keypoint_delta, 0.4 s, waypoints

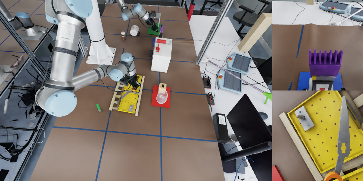R 4 915 658, 19 98 -9, -74 20 64, 8. L 241 857 1398, 71 70 -6, -7 -2 -100, 59. Camera 1014, 1 82 57, 100 -1 0

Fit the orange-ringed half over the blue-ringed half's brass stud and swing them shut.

R496450566515479448556481449 L500500500500500504500500495
